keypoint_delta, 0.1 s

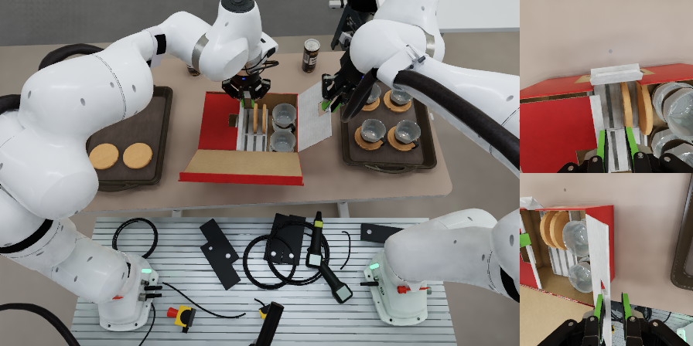R 179 739 541, -35 93 -9, 94 35 -4, 25. L -47 798 599, 2 100 0, 100 -2 -4, 24. Camera 959, -1 91 42, 100 1 0

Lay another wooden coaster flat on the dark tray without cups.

R500500500504502500496499500 L509504500493500501502499500
